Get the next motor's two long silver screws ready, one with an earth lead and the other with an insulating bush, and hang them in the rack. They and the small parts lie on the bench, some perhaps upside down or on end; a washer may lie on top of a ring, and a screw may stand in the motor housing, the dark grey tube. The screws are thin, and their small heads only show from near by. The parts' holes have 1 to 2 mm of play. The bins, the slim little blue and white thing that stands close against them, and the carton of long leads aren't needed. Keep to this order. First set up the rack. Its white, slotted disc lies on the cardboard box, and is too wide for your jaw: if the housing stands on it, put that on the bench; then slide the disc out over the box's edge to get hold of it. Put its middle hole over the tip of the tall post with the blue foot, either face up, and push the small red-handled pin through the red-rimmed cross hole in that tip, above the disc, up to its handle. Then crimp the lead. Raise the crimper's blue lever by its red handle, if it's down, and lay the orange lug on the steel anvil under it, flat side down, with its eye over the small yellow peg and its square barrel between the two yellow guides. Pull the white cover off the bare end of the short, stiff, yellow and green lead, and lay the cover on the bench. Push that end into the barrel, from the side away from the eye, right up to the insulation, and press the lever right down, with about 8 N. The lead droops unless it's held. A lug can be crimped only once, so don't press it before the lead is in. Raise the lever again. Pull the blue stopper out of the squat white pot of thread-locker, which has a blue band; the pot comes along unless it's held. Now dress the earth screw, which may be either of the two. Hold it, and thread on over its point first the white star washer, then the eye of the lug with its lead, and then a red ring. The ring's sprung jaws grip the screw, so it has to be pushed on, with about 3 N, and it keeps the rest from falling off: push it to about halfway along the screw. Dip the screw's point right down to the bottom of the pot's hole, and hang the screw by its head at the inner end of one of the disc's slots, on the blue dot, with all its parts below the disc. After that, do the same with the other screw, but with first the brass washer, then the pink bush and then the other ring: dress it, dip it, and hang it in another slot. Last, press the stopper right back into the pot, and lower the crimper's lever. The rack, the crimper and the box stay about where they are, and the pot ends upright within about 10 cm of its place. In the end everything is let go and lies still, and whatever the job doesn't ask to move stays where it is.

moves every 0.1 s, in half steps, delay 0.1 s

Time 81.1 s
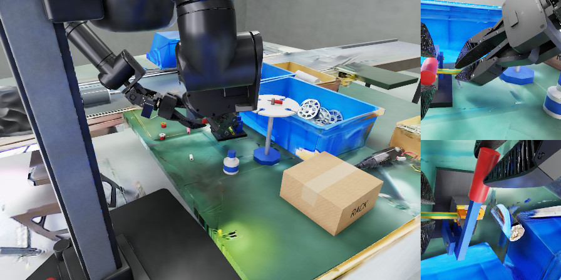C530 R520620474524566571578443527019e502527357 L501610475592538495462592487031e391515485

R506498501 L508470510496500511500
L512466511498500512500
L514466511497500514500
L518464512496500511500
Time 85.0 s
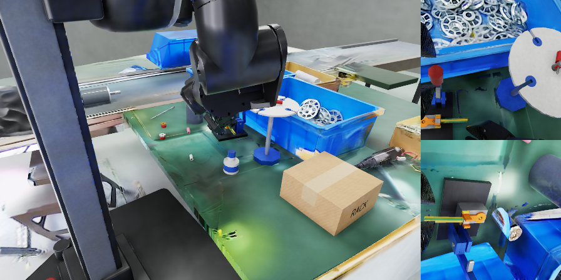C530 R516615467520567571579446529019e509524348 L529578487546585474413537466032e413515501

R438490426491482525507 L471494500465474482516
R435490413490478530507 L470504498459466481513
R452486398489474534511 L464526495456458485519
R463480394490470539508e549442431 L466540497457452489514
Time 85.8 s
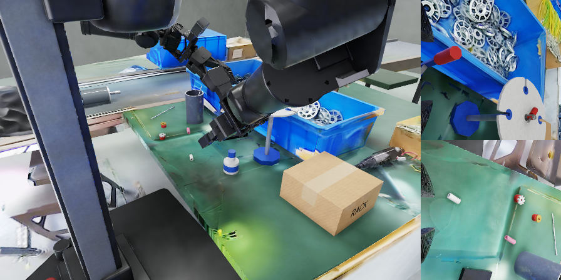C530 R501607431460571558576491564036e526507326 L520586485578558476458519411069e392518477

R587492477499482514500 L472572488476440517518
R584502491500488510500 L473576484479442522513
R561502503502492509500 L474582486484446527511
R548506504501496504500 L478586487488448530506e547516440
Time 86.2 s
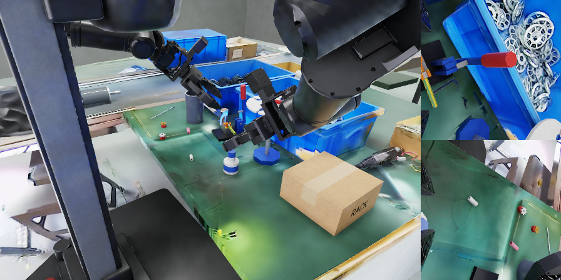C530 R516605426445565552568499573040e533506331 L514602484574567500499501400088e394521457

R526504503 L482586486491456531500e554518466
R509500506 L489580485494466529500
R499498504 L494562489495476522500
L496550491497482516500
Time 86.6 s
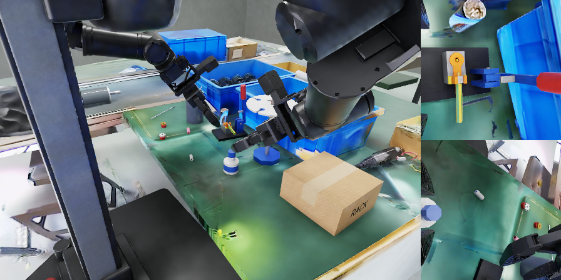C530 R521606426443565551567500574040e534507334 L510619482556582515528499404092e404525448

L494528501498490510500e518506512
L498510502e500504518
L498500508
hold
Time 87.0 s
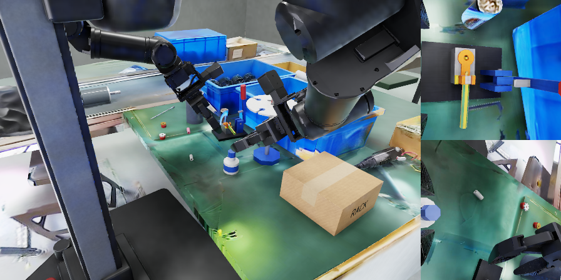C530 R520606426443564551567500574040e534507334 L510623482550585517534499406092e409526448

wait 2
L502510502
L506520501
L510526502
L512528501502500500500e508506539
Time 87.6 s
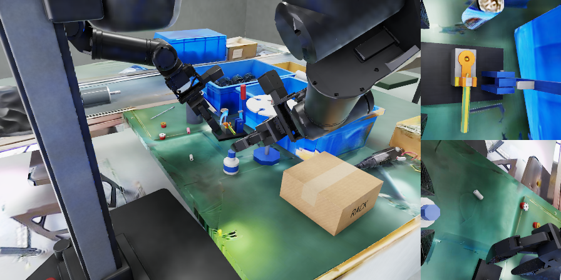C530 R520606426443564551567500574040e534507334 L510626482550585518534500406092e410526449

L508522500e501506543
L500516502
L500508500
Le498500510
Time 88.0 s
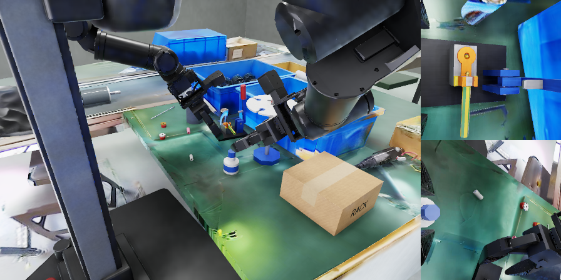C530 R520606426443564551567500574040e534507334 L511630482550585518534501406092e411527454

L502500500500500500474
L502498502500502500474
L500500500500500500478
L500500502500500500489
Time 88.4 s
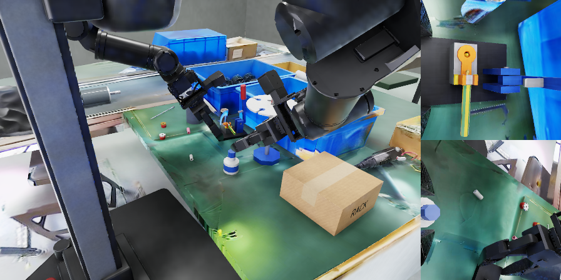C530 R520606426443564551567500574040e534507334 L511630482550585518534500406078e411527456

L500500502500500500489
L500500500500500500489
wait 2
L501500496
L500500492500498500490
L501500488500496500490
L500500482498494500490e493500515
L500500480e491500523
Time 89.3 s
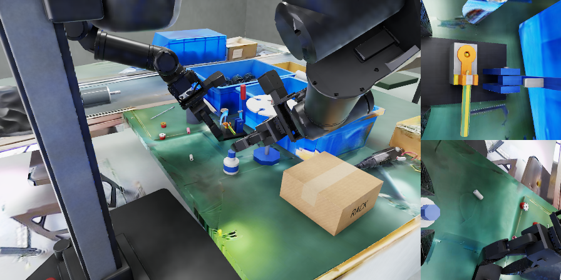C530 R520606426443564551567500574040e534507334 L511630481549585520536501407078e411527455

L502500482500500500490
L502500480500498498490
L503500478e498500512
L502500482e499500516
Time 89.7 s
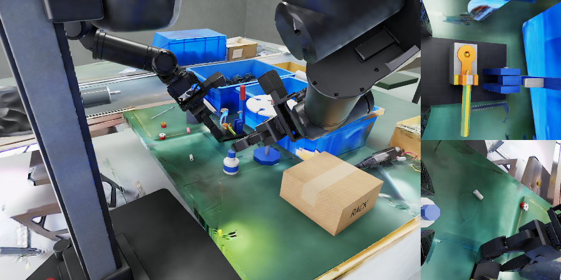C530 R520606426443564551567500574040e534507334 L511630479549585521539501408078e410527457

L502500490
L503500495500500500515
L503500495500500500515
L503500495498500500513e501500515
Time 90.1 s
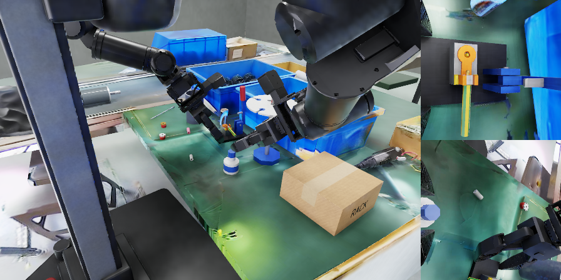C530 R520606426443564551567500574040e534507334 L511630478549585521539501408082e410527459

L503500496498500500506e501500516
hold
hold
hold
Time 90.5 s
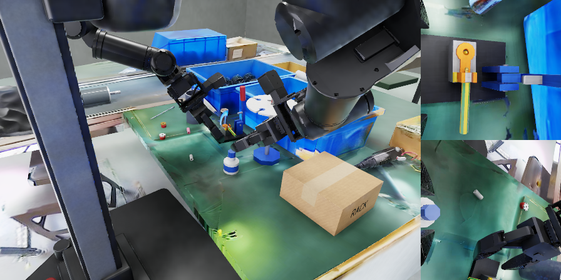C530 R520606426443564551567500574040e534507334 L511630478549585521538500408093e410527460

hold
hold
hold
hold
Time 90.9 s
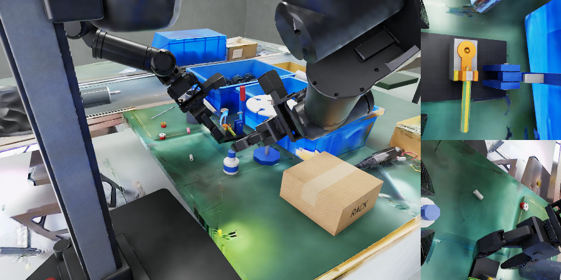C530 R520606426443564551567500574040e534507334 L511630477549585520539500408093e409527460

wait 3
L495480497
L489460494
L490456481499510494500
L491462474498518489500e454484535
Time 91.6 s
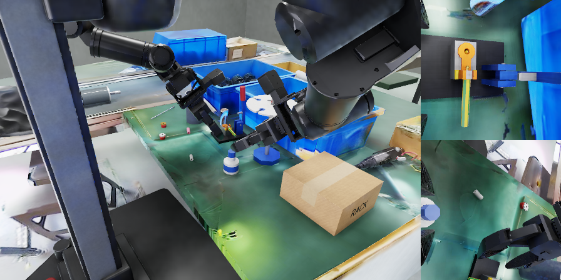C530 R520606426443564551567500574040e534507334 L510625476550584520537499407093e406526462

L491480453497534483492e452482551
L499490436499546475492
L494500421498554473485
L490506412496560473489
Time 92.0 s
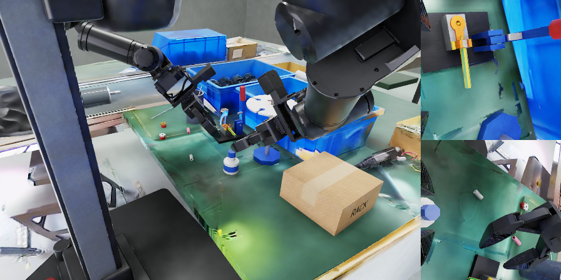C530 R520606426443564551567500574040e534507334 L511620466566575504512494401086e399523470

L493506419496560471486
L494506423496560471490
L493508427498556473489
L496508432499552473493
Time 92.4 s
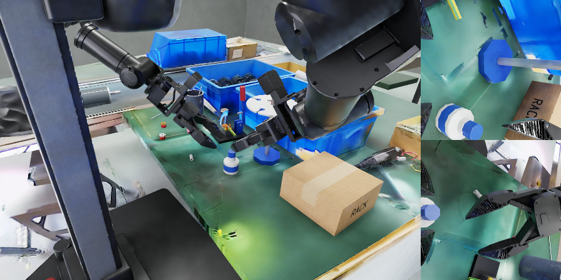C530 R520606426443564551567500574040e534507334 L511620449576558470468493406071e400522477

L499506438499544477495
L501504447498538481500
L502504462497528487500
L504504470498522489500
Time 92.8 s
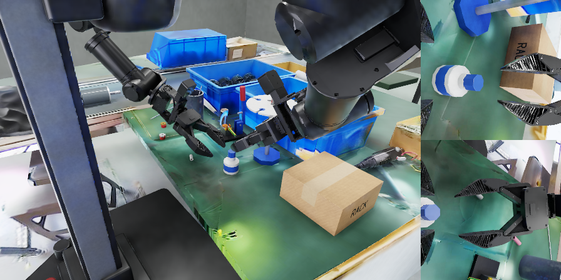C530 R520606426443564551567500574040e534507334 L510620438572546448442499418065e410525479

L504502482499512494500
L504502493
L501500496
L501500494
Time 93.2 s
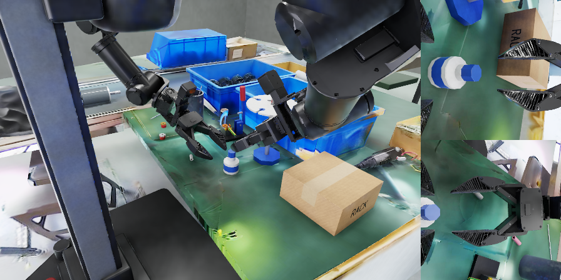C530 R520606426443564551567500574040e534507334 L511620435569543442435501424065e416526478

L501498494
L501498496
hold
hold
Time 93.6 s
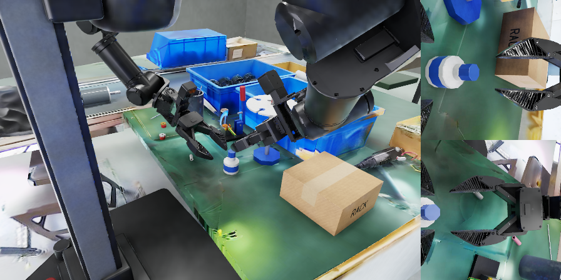C530 R520606426443564551567500574040e534507335 L511620434569542441435501424065e417526477

hold
R495510503 L508506491
R492518507 L520512482
R488524508500498500500 L532512474
R490526508 L534510474
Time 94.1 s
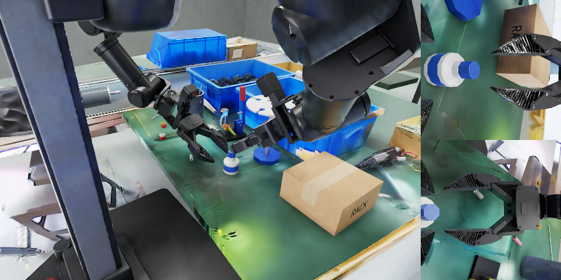C530 R519608427443564551567500574040e533509336 L513622432569543441435500424065e420527476

R490526508 L529512478
R490524508 L527510479
R493520505 L521508486
R495516503 L517506489
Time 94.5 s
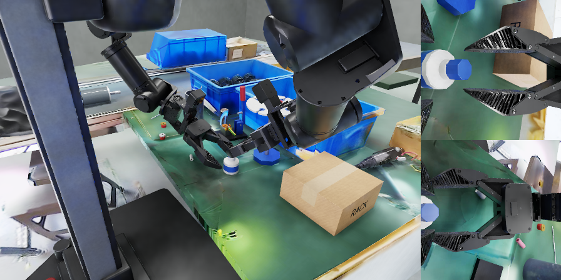C530 R517612429443564551566500575040e532512340 L518624427569543441435500424065e427528471

R498510502 L509504496
L504500499
R500500500500498500460 L502500502500498500460
R500500498500498500460 L502500502500498500460
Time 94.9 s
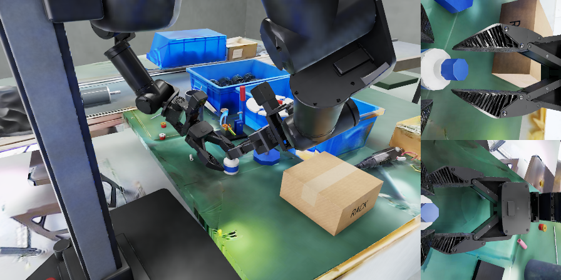C530 R517614429443564551567500575040e532513342 L519625426569543441435500424065e430528470

R500500500500498500470 L500500502500498500460
R500502500500500500479 L500500500500500500460
R500502500500500500479 L500500500500500500460
R500500500500500498479 L500500500500500500460
